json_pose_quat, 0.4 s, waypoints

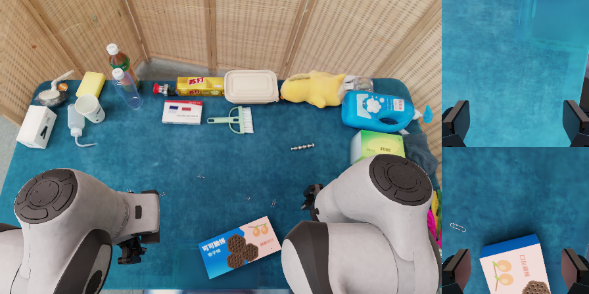R 332 -213 208, -5 0 -100, -98 -21 5, 68. L 283 174 207, -5 -6 -100, -98 -20 6, 70. Camera 249 -12 834, 38 3 -92, 8 -100 0
{"right": {"position": [0.332, -0.213, 0.208], "rotation": [0.016, 0.778, -0.628, -0.022], "gripper": 0.068}, "left": {"position": [0.283, 0.174, 0.207], "rotation": [0.038, 0.775, -0.630, 0.002], "gripper": 0.070}}

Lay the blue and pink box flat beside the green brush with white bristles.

{"right": {"position": [0.340, -0.187, 0.111], "rotation": [0.019, 0.828, -0.558, -0.054], "gripper": 0.054}, "left": {"position": [0.241, 0.100, 0.116], "rotation": [0.057, 0.826, -0.561, 0.008], "gripper": 0.054}}
